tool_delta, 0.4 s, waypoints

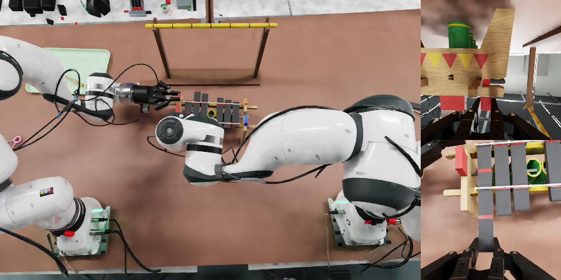R -117 905 325, -1 97 24, 100 3 -7, 27. L -152 890 530, 100 0 -7, 7 0 100, 20. Camera 1039, -2 93 36, 100 2 0

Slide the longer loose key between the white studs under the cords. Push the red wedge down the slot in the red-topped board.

R499501500500500500515 L500499500500500500480
